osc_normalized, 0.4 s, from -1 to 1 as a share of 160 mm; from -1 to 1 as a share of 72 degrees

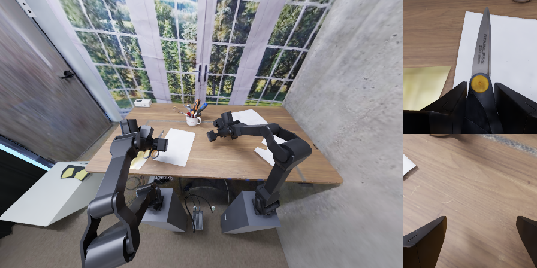R 417 -58 67, 60 34 -72, 50 -87 0, 64. L 257 289 146, 69 -6 -72, -10 -100 0, 20. Camera -121 29 626, 68 2 -73, 3 -100 0

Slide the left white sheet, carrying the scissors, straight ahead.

[-0.137, 0.697, 0.014, -0.014, 0.018, 0.143, -0.52, 0.000, 0.000, 0.000, 0.000, 0.000, 0.000, 1.00]
